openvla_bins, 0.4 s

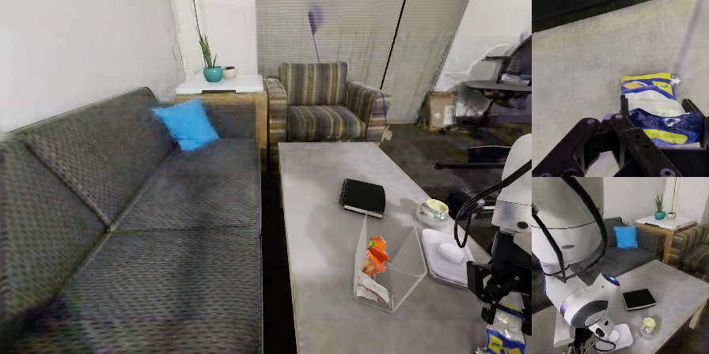R 441 266 387, -15 99 7, -94 -17 28, 53. Camera 508, -1 -84 -55

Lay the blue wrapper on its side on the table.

132 138 147 145 131 124 36
